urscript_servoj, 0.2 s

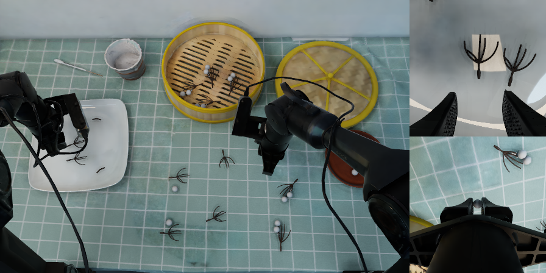R joints 31 106 -65 0 51 -44, 287 -117 63, 2 2 -100, -97 24 -2, 13. L joints 14 106 -65 -4 54 81, 322 367 65, 0 0 -100, -91 -42 0, 38. Camera -1 0 855, 38 3 -92, 1 -100 -3
servoj([0.5380, 1.8534, -1.1311, -0.0084, 0.8919, -0.7734]) # right
rq_move(222) # right
servoj([0.2444, 1.8578, -1.1340, -0.0612, 0.9442, 1.4079]) # left
rq_move(158) # left

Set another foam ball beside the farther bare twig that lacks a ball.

servoj([0.6974, 2.0122, -1.3662, -0.0044, 0.9808, -0.6019]) # right
rq_move(236) # right
rq_move(157) # left
